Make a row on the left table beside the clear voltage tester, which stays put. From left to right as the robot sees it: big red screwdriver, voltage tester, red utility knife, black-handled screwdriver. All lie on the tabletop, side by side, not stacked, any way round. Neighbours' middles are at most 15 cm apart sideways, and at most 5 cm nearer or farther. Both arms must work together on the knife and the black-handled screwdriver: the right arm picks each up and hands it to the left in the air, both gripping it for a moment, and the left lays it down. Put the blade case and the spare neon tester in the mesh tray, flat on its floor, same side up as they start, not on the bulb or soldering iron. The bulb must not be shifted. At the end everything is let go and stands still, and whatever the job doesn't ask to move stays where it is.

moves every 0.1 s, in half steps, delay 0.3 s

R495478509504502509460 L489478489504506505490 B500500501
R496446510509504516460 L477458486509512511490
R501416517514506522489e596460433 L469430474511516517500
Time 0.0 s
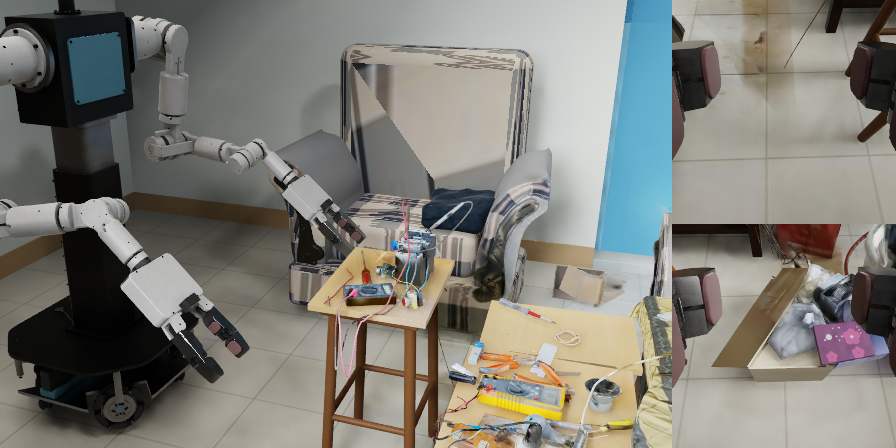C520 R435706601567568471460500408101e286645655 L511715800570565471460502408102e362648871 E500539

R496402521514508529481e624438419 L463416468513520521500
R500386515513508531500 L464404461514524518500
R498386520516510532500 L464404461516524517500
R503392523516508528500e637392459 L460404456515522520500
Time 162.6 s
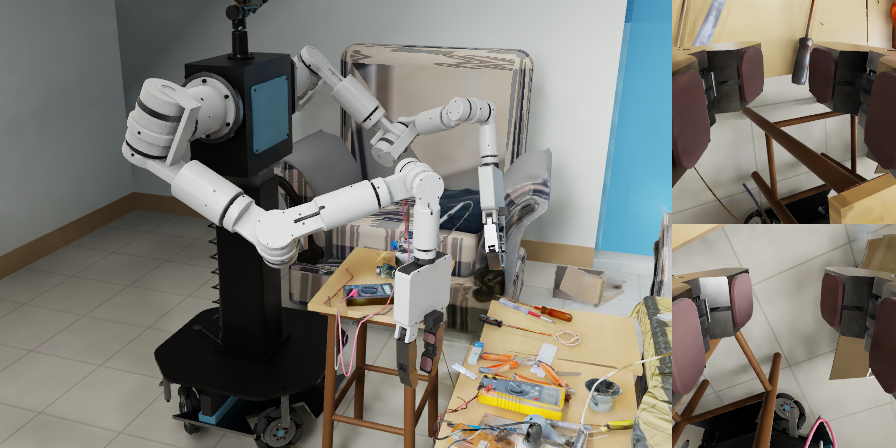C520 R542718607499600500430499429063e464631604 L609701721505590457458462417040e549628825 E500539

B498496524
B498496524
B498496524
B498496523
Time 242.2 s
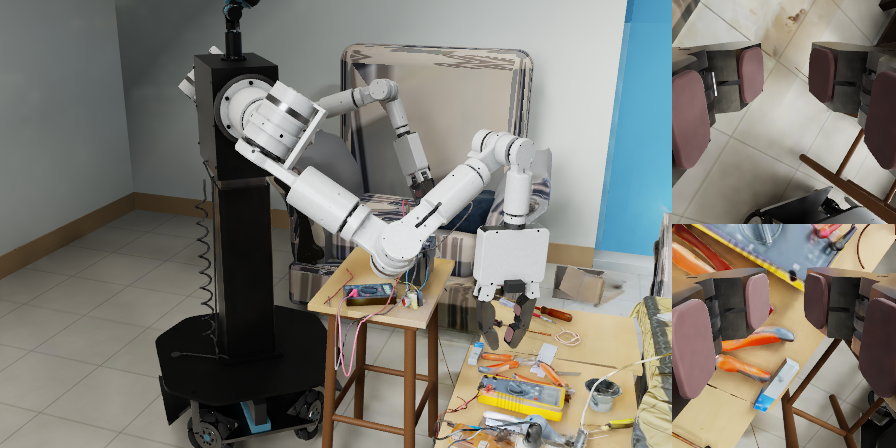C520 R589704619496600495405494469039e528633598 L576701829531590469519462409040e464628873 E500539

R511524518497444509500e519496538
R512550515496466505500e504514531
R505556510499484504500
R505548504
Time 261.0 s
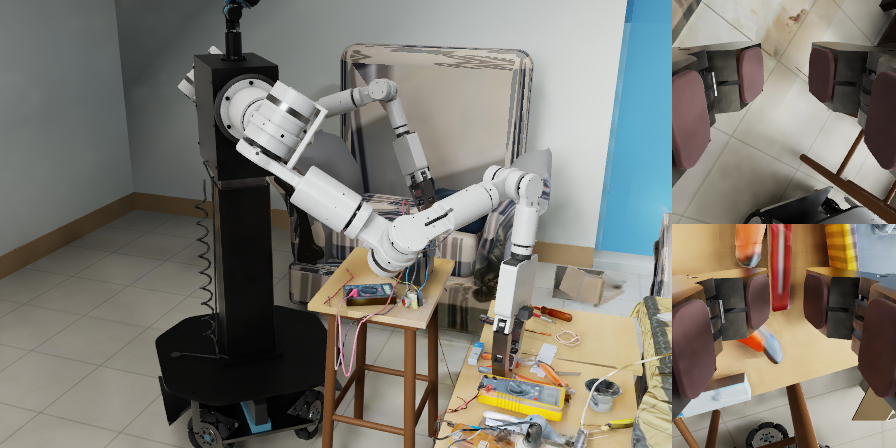C520 R594728627491599487443484419034e531636609 L575701830531590469519462409040e464628873 E500539

R497506501
R499506502
R499504502500500500505
R499504502
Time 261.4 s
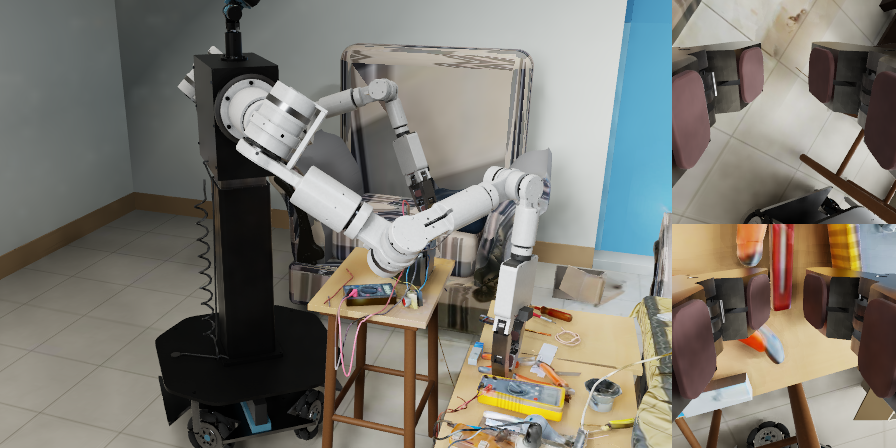C520 R594729627491599488443484420025e531637609 L575701830531590469519462409040e464628873 E500539

R500506500
R500506500500500500505
R498504499
R499504502
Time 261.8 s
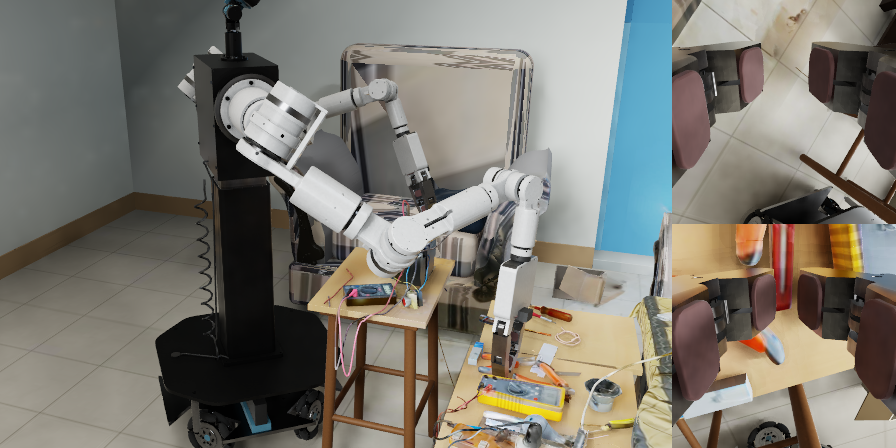C520 R594729627491599488443485420034e530637609 L575701830531590469519462409040e464628873 E500539

R500506500
R500506500
hold
R500504500
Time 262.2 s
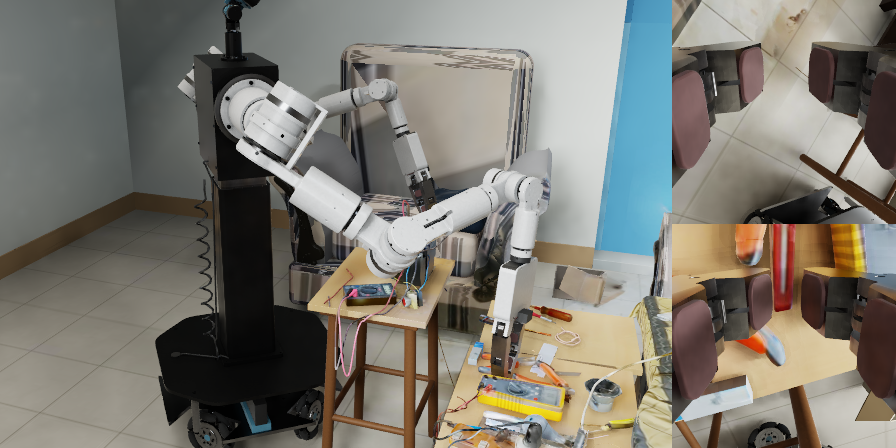C520 R594730627491599488443485420035e530637609 L575701830531590469519462409040e464628873 E500539

R499506502500500500507
R499506502
R500504500
R500504500500500500507
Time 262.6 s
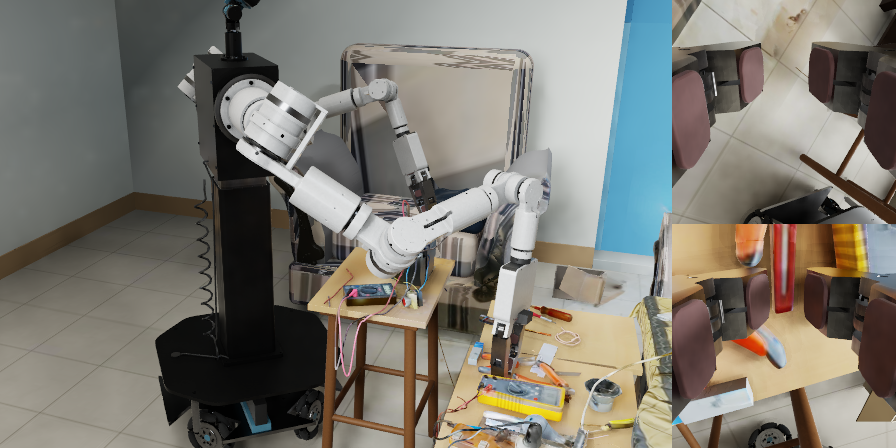C520 R594731627491599488442485420033e530637609 L575701830531590469519462409040e464628873 E500539

R500504500
R498504499
R500504500500500500506
R500504500
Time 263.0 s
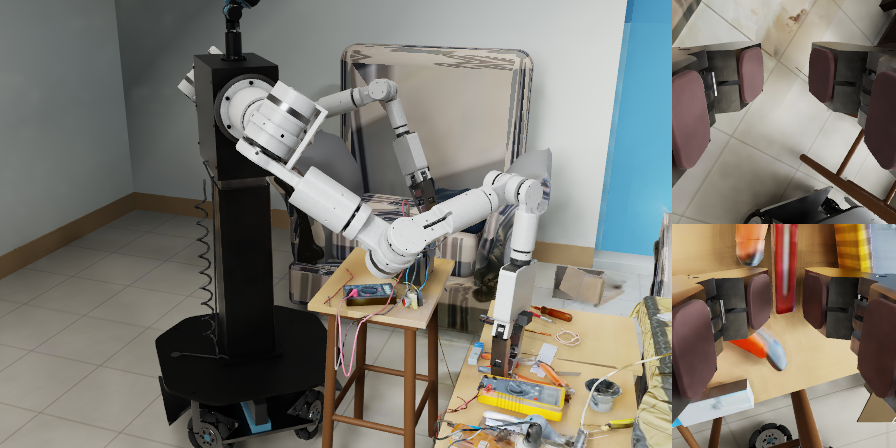C520 R594732627491599488442485420026e530637609 L575701830531590469519462409040e464628873 E500539

R500504500
R499504502
R499504502
R500504500
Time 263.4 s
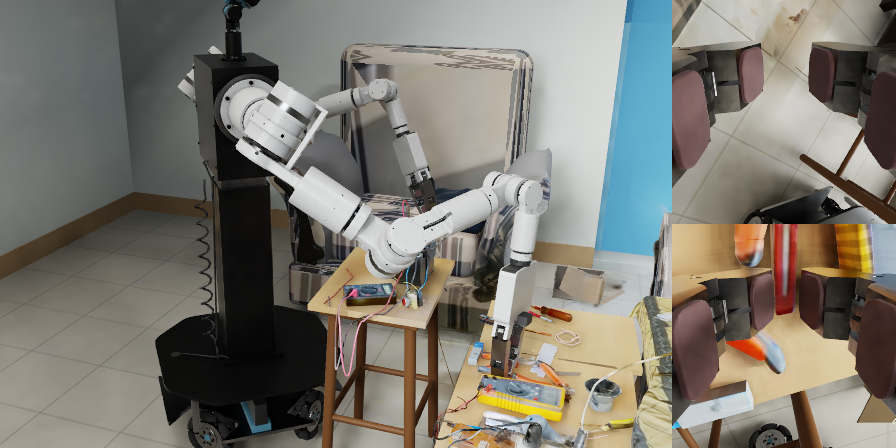C520 R594732627491599488442485420031e530638609 L575701830531590469519462409040e464628873 E500539

R500504500
R500504500500500500505
R500504500
R500504500
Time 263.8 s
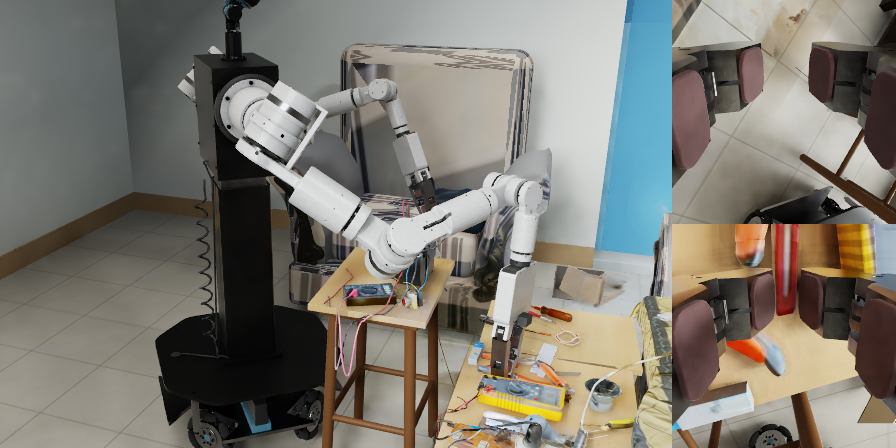C520 R594733627491599488442485420034e530638609 L575701830531590469519462409040e464628873 E500539

R500504500
R500506500
R500506500
hold
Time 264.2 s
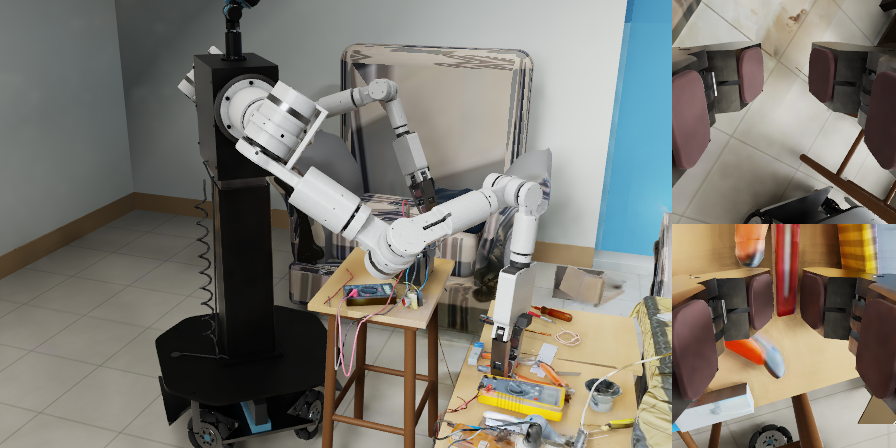C520 R594733627491599488442485420034e530638609 L575701830531590469519462409040e464628873 E500539

R500500500
hold
R500500500
R499498502
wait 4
R500502500503500497500
R501504503506500494500
R500504500508500494500
R500504500508502494500
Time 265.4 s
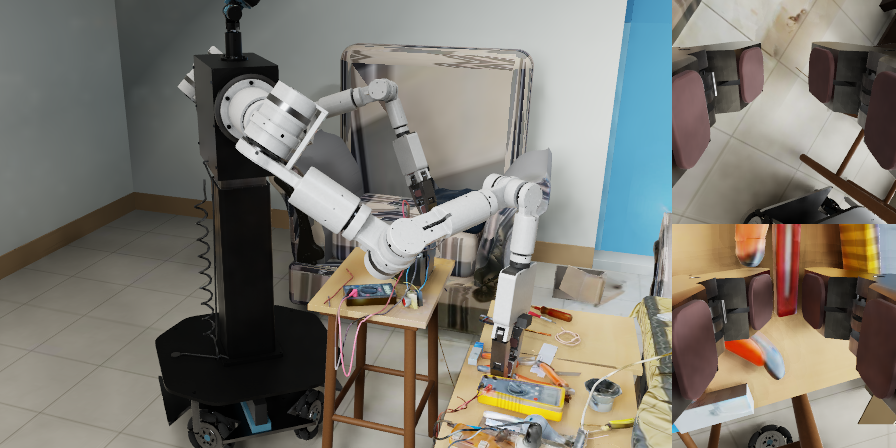C520 R594733628492599488443486419032e529638608 L575701830531590469519462409040e464628873 E500539

R502504501508502494500
R502504501508500494500
R500502500506500496489
R499502497503500499489
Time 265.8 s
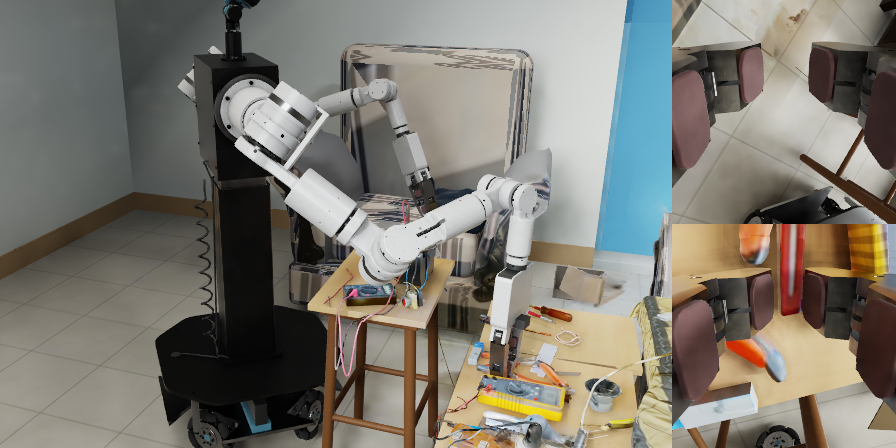C520 R594734628496600494441493419032e525641604 L575701830531590469519462409040e464628873 E500539

R500502500
R502500501
hold
hold
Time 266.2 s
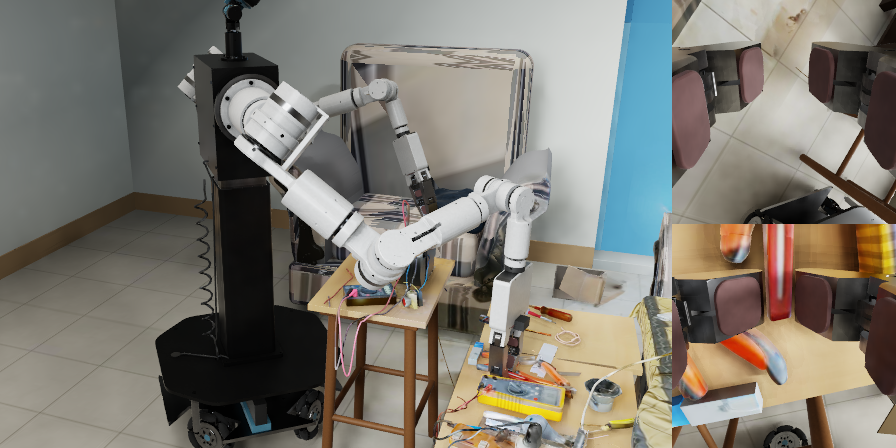C520 R595734629497600497441496419023e523642602 L575701830531590469519462409040e464628873 E500539

hold
hold
hold
R500502500
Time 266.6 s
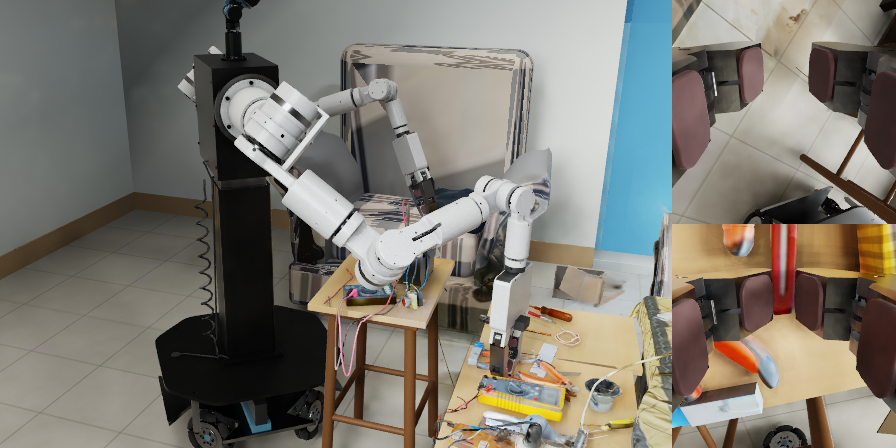C520 R595734629497600497441496419021e523642602 L575701830531590469519462409040e464628873 E500539

R500504500
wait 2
R498502499
R498504499500500500494
R500502500500500500494
R500502500
R502502494
R500500500
R500500500500500500500
R499482508
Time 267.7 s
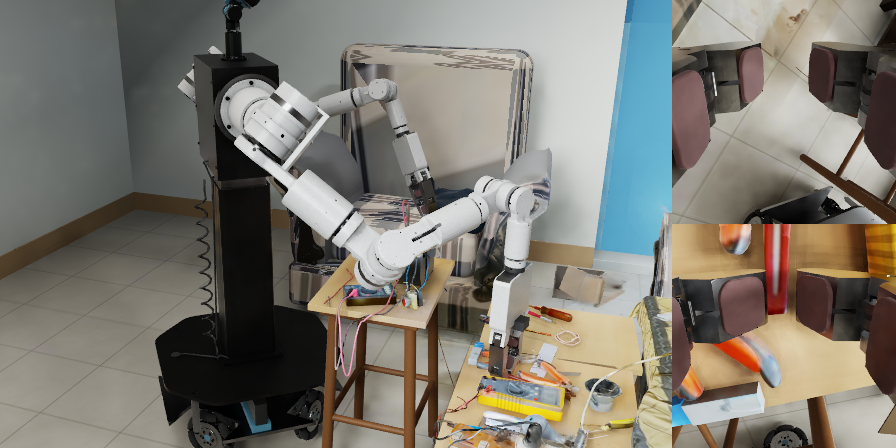C520 R595734629497600498442496419015e523642602 L575701830531590469519462409040e463628873 E500539

R498482506
R501490503
R500498500
hold
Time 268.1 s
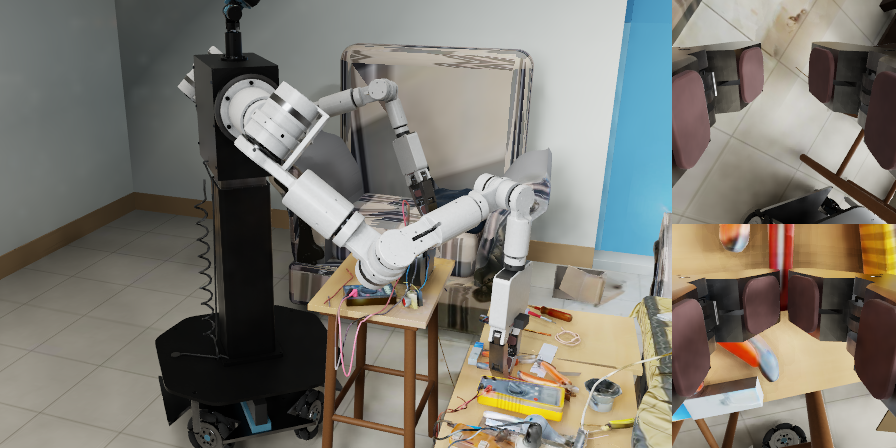C520 R594733629497600497442496419015e524641602 L575701830531590469519462409040e464628873 E500539

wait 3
R500496500500500500511
R500490500500500500511
R500492500500500500511
R502492501500500500509
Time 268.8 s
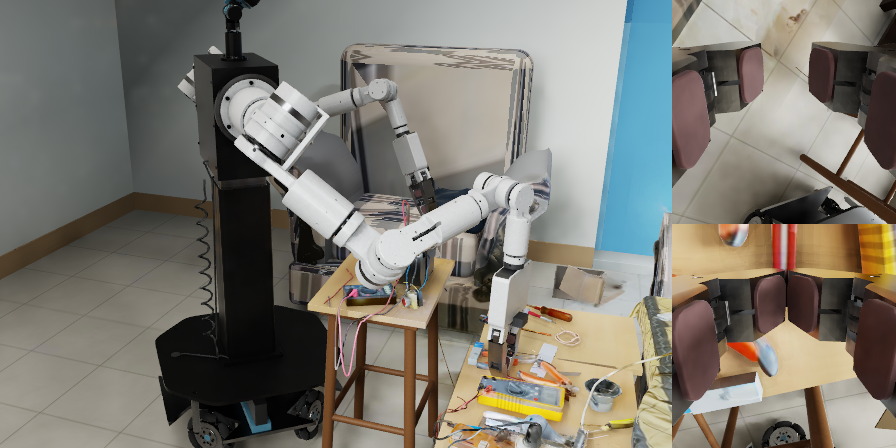C520 R593732630496600497442496419022e524641602 L575701830531590469519462409040e464628873 E500539

R502496501
R504500499
R504500499
R504500499497498501500
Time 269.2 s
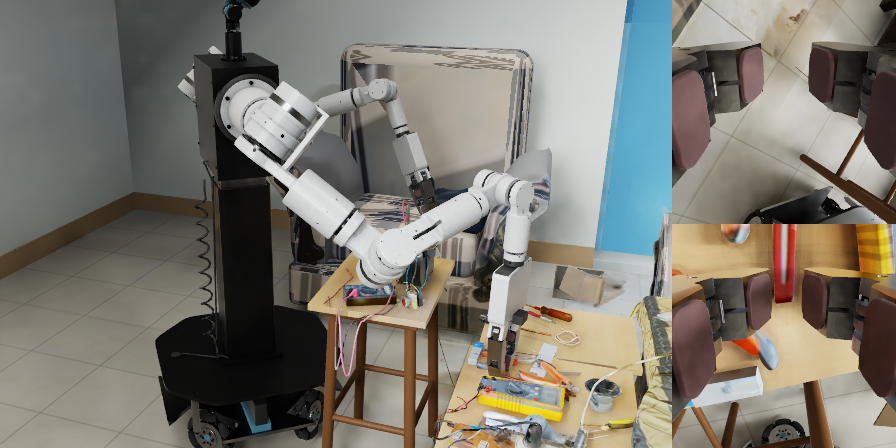C520 R594731630497600498442496419035e524641602 L575701830531590469519462409040e464628873 E500539

R506500500
R506500500
R504500499
R504502499498500499500
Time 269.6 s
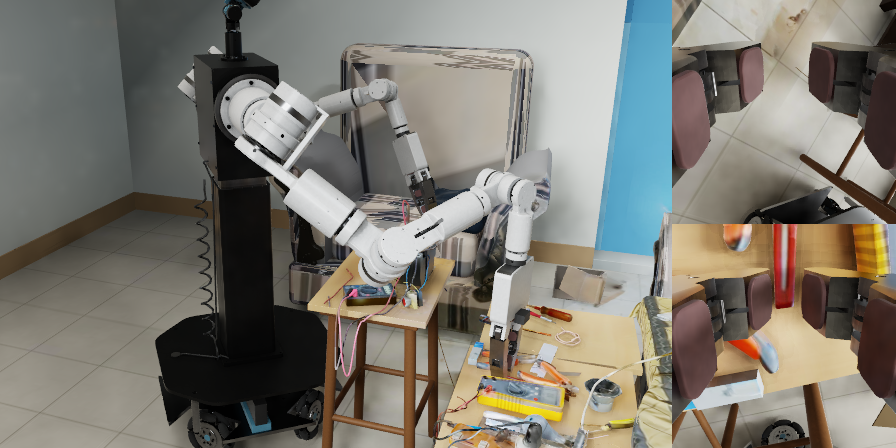C520 R595730630496600497442495419035e525640603 L575701830531590469519462409040e464628873 E500539

R506502500498500499507
R504500501
hold
R500500500499498502508
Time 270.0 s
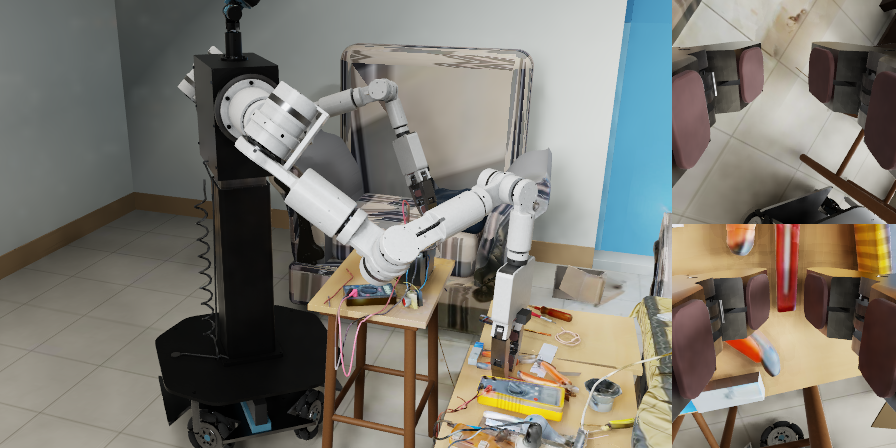C520 R595730629496600496442494419032e526640604 L575701830531590469519462409040e464628873 E500539

hold
hold
R500502500500500500506
hold
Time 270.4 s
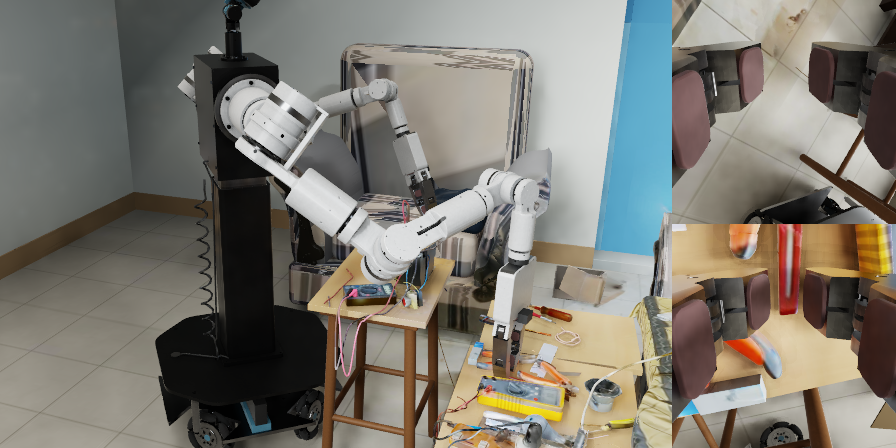C520 R596730629496600495443494418025e527639604 L575701830531590469519462409040e464628873 E500539

hold
R500500500500500500507
hold
hold
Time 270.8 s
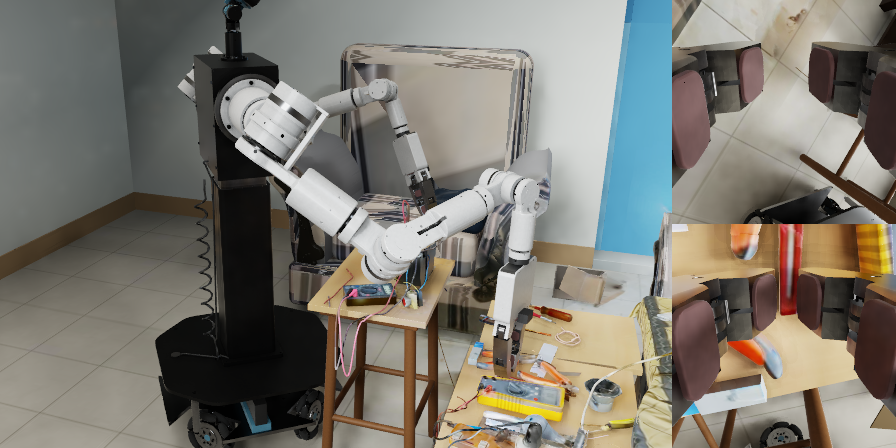C520 R596730629496600495443494418035e527639604 L575701830531590469519462409040e464628873 E500539

R500500500500500500505
hold
hold
hold
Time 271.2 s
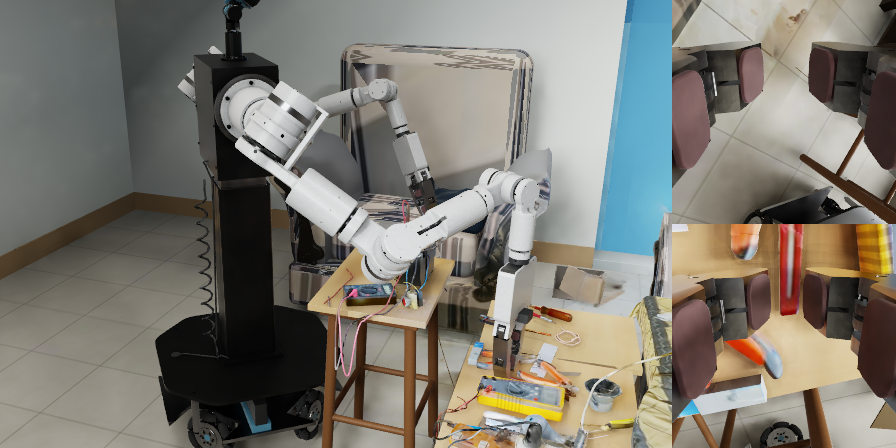C520 R596730629496600495443494418035e527639604 L575701830531590469519462409040e464628873 E500539

R500502500500500500505
hold
hold
R500500500500500500507
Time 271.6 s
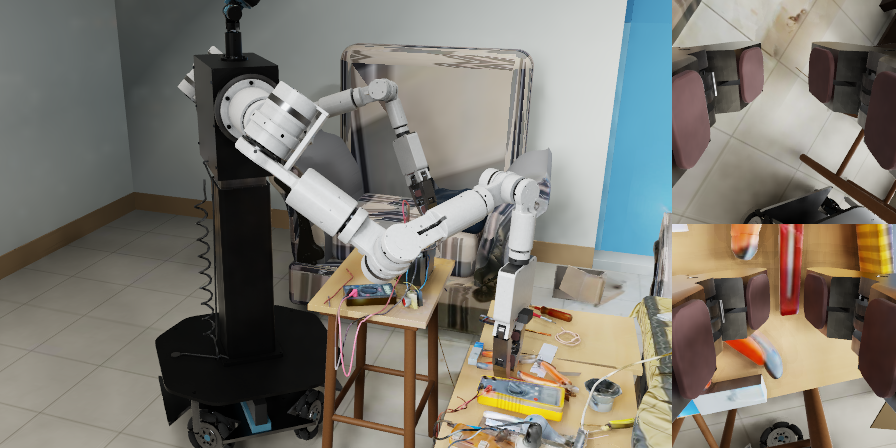C520 R596730629496600496443494418031e527639604 L575701830531590469519462409040e464628873 E500539

hold
hold
R500500500500500500508
hold
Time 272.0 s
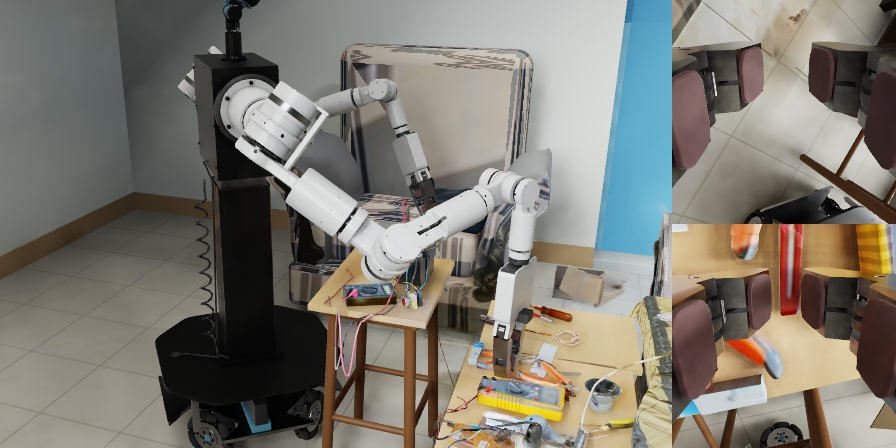C520 R596730629496600496443494418025e527639604 L575701830531590469519462409040e464628873 E500539

hold
R500502500500500500507
hold
hold
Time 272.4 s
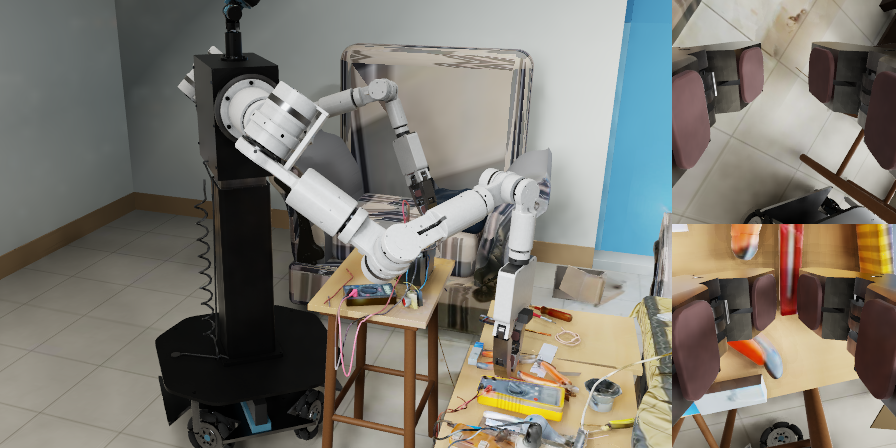C520 R596730629496600496443494418035e527639604 L575701830531590469519462409040e464628873 E500539

R500500500500500500506
hold
hold
R500500500500500500505
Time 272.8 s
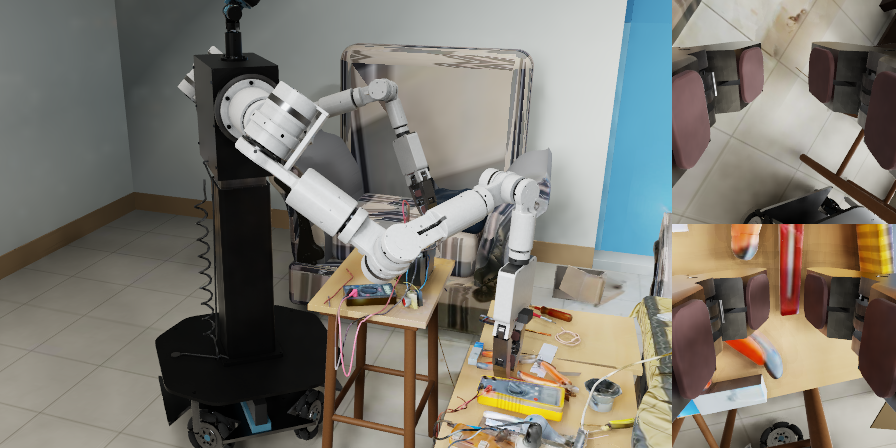C520 R596730629496600496443494418035e527639604 L575701830531590469519462409040e464628873 E500539

hold
hold
hold
hold
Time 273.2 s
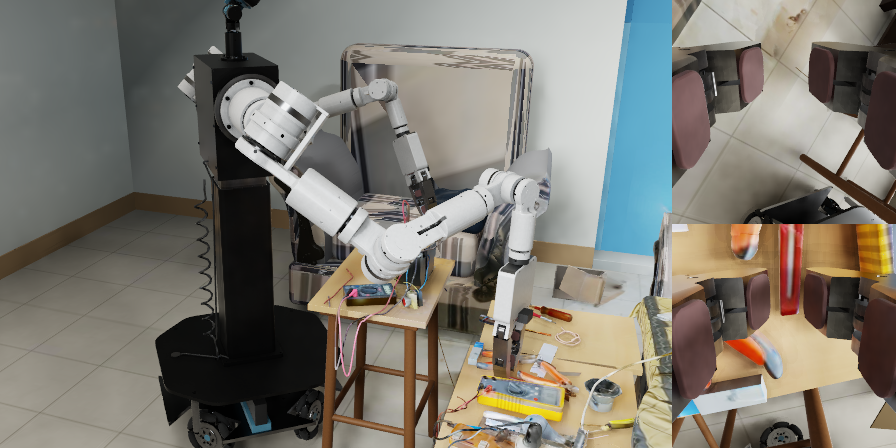C520 R596730629496600496443494418026e527639604 L575701830531590469519462409040e464628873 E500539

hold
hold
hold
hold
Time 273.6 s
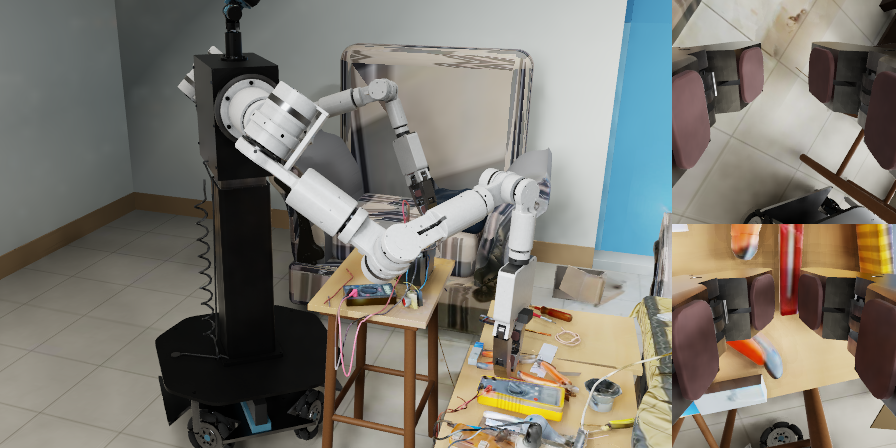C520 R596730629496600495443494418033e527639604 L575701830531590469519462409040e464628873 E500539

hold
R500502500500500500506
hold
hold
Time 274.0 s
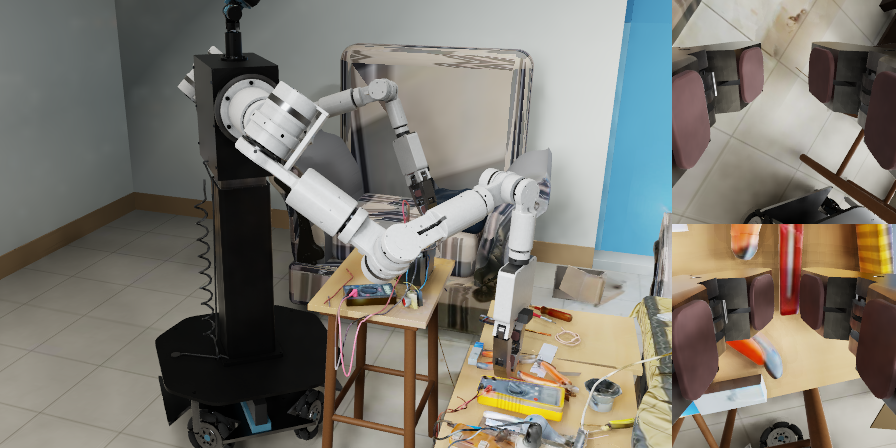C520 R596730629496600495443494418035e527639604 L575701830531590469519462409040e464628873 E500539

R500500500500500500506
hold
hold
R500500500500500500507
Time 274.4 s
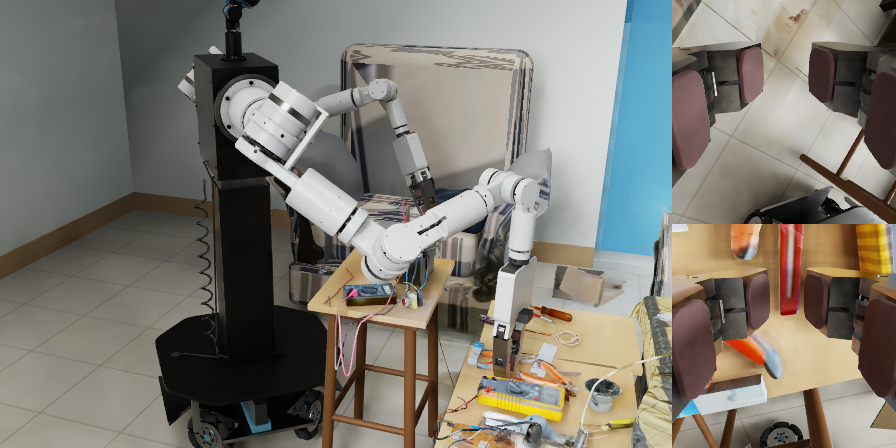C520 R596730629496600495443494418031e527639604 L575701830531590469519462409040e464628873 E500539

hold
hold
R500502500500500500508
hold
